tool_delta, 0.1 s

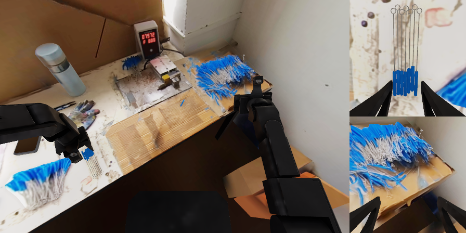R 301 511 392, 10 53 84, 99 -16 -2, 85. L -340 586 181, 15 97 -20, -80 0 -60, 44. Base. Camera 600, 0 87 50, 100 0 0

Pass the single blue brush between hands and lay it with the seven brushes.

R499485500503499494460 L511500490498502499501
